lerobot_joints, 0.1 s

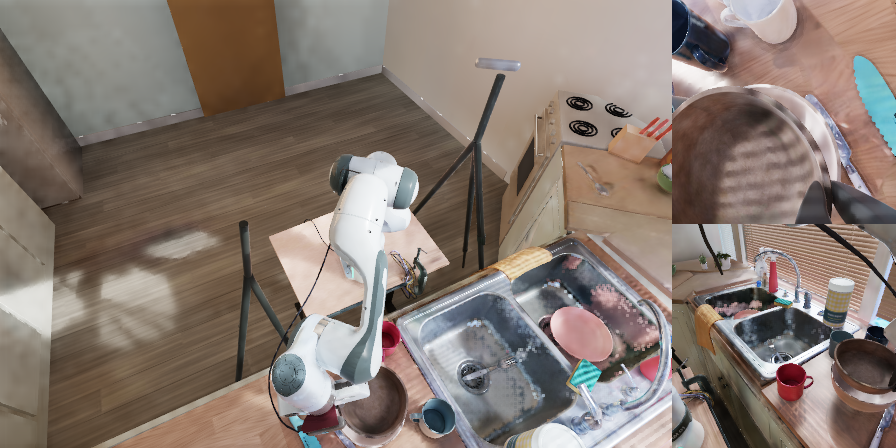R joints -26 10 -18 -107 18 108 10, 449 -352 137, 6 28 -96, -28 -92 -29, 9. Camera 650 -459 1124, -57 29 -77, 45 90 0
{"j1.pos": -26.5, "j2.pos": 10.4, "j3.pos": -18.3, "j4.pos": -106.9, "j5.pos": 17.9, "j6.pos": 108.4, "j7.pos": 9.8, "grip.pos": 11}

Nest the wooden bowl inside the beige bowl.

{"j1.pos": -26.8, "j2.pos": 12.8, "j3.pos": -18.2, "j4.pos": -106.0, "j5.pos": 18.4, "j6.pos": 109.3, "j7.pos": 8.4, "grip.pos": 0}
